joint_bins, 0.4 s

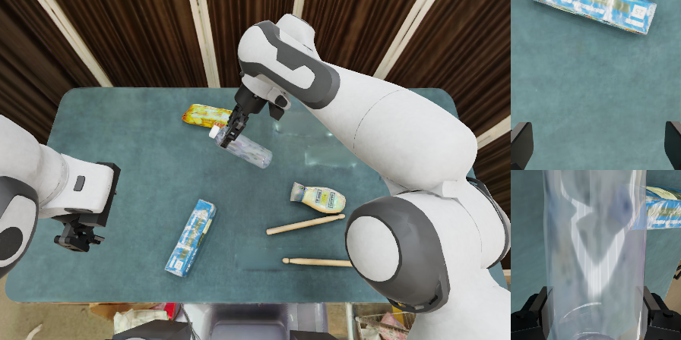R joints -8 49 33 -77 16 99 66, 578 64 169, -51 50 -70, -83 -6 56, 51. L joints 0 -41 1 -154 1 112 46, 323 258 305, -2 0 -100, -100 0 2, 85. Camera 220 -35 847, 37 2 -93, 7 -100 1

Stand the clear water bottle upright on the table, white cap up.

113 144 144 130 146 122 83 36 128 128 128 128 128 128 128 255
